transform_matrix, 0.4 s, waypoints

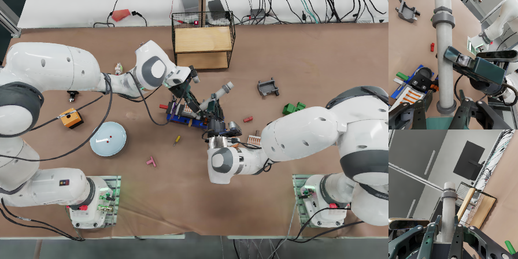R 369 -41 243, 100 0 6, 5 -43 -90, 28. L 329 23 206, -40 -58 -71, -79 -18 59, 56. Camera -57 34 1055, 33 2 -94, -1 -100 -2
right matrix: -0.023 0.054 0.998 0.369 -0.903 -0.430 0.003 -0.041 0.430 -0.901 0.059 0.243; gripper: 0.028
left matrix: 0.468 -0.788 -0.400 0.329 -0.796 -0.179 -0.578 0.023 0.384 0.589 -0.711 0.206; gripper: 0.056

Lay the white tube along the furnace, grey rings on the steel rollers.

right matrix: -0.022 0.053 0.998 0.369 -0.903 -0.430 0.003 -0.041 0.429 -0.901 0.058 0.244; gripper: 0.000
left matrix: 0.467 -0.789 -0.399 0.331 -0.795 -0.178 -0.580 0.020 0.386 0.588 -0.711 0.210
